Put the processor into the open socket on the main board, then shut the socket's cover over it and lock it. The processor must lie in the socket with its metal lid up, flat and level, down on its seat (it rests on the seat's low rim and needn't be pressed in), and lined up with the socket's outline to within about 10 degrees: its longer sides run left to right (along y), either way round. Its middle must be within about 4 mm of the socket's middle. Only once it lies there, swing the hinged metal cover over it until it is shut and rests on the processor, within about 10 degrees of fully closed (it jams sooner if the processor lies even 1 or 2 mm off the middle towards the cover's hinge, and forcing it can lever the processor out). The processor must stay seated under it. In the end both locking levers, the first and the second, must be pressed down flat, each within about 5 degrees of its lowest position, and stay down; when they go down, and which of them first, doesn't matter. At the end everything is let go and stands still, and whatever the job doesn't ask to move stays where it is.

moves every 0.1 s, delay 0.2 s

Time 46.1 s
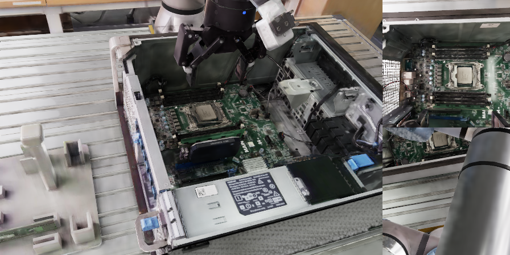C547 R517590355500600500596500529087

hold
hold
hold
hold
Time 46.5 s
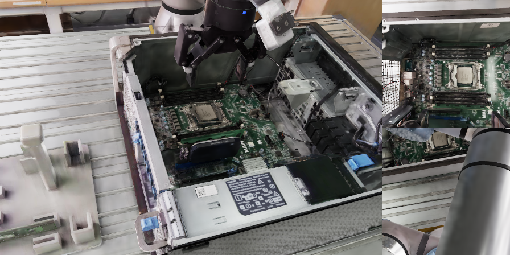C547 R517590355500600500596500529087

done
